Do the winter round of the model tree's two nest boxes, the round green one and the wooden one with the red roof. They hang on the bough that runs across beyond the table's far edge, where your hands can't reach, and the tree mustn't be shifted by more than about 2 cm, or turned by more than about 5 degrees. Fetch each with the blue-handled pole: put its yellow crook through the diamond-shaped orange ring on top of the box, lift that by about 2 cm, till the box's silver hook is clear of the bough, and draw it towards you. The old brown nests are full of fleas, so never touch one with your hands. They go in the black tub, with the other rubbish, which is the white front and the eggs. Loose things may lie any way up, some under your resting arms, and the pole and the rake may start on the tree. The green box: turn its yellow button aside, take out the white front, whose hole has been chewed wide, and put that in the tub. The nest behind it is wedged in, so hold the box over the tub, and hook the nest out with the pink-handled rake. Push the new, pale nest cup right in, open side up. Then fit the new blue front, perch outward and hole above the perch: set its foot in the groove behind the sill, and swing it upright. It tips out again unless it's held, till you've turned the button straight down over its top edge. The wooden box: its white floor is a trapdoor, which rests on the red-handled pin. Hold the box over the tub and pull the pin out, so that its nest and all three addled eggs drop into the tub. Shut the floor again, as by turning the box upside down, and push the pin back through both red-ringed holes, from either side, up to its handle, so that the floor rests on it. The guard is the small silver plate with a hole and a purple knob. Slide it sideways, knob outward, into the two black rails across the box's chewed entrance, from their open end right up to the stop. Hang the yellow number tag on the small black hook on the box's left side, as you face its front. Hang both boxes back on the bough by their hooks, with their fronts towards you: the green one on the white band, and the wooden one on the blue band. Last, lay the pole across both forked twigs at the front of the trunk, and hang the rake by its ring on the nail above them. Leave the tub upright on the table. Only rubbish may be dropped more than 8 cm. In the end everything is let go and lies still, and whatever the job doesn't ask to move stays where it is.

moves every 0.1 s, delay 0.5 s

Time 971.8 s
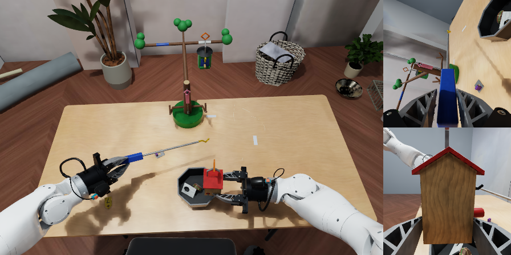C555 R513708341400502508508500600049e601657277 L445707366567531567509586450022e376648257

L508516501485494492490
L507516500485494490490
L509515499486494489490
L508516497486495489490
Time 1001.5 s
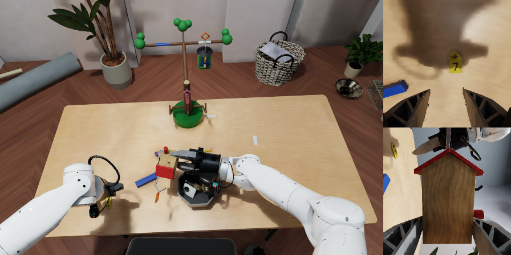C555 R479706365401498517504400508049e578665297 L423729345497596529401501486039e378653262

L498503496
L499502497
hold
hold
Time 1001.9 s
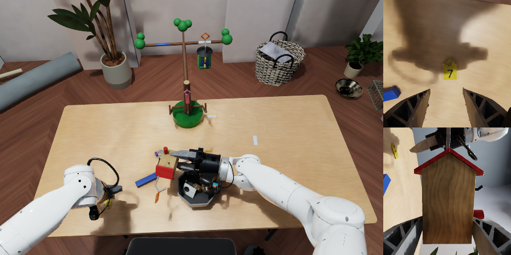C555 R479706365401498517504400508049e578665297 L422731343495596527402500482039e379654262

hold
L499509501498499501500
L498516502
L500512503
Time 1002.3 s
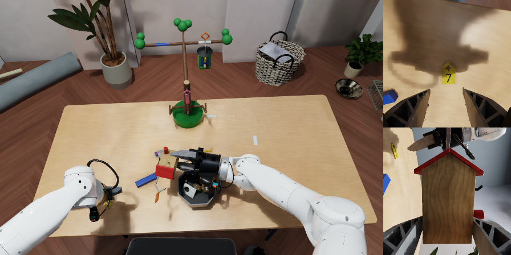C555 R479706365402498517504400508049e578665297 L421732342495596526402500481039e379655262

L500510502
L501511502
L500511501
L500509501
L501506500
L501505500
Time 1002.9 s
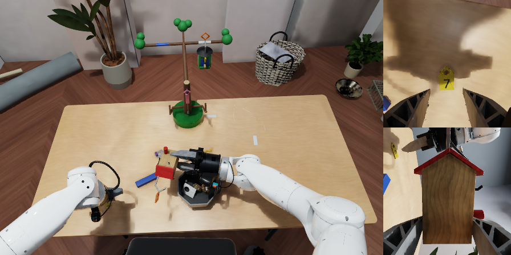C555 R479706365402498517504400508049e578665297 L421737343494597525402499480039e381658262

L501505500
L501507500
L501508500
L501506499
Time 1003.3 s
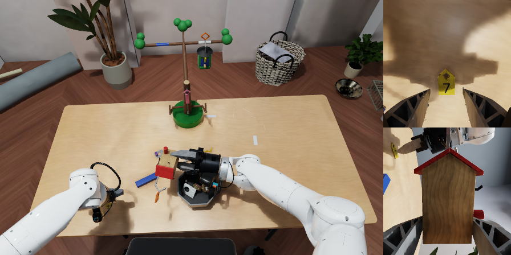C555 R479706365402498517504400508049e578665297 L421740343494597525402499480039e381659262

L501503498499500500461
L501503498498500499461
L500503498499500499475
L501503498499500500478
